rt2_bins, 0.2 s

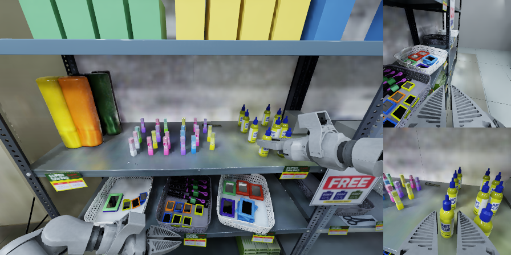R 540 -254 448, 87 26 -42, 29 -96 0, 47. L 351 73 164, 23 -84 -50, -97 -26 0, 11. Base. Camera 54 23 749, 89 0 -45, 0 -100 0

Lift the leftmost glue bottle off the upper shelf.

0 128 128 129 128 127 128 154 128 128 128 128 128 128 231 128 128 128
